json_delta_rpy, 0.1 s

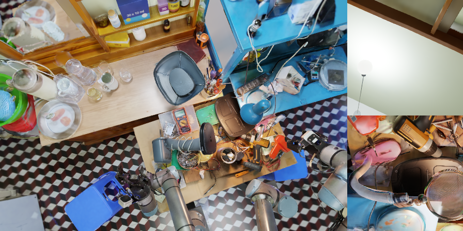R 379 -323 349, 48 1 -88, -1 100 1, 87. L 487 417 485, 73 -3 68, 29 92 -27, 88. Camera 516 227 1229, 14 -5 -99, -31 -95 0

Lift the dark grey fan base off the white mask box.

{"left": {"position": {"x": 1.8, "y": 1.1, "z": 1.6}, "rotation": {"roll": 0.2, "pitch": -3.1, "yaw": 0.1}}}
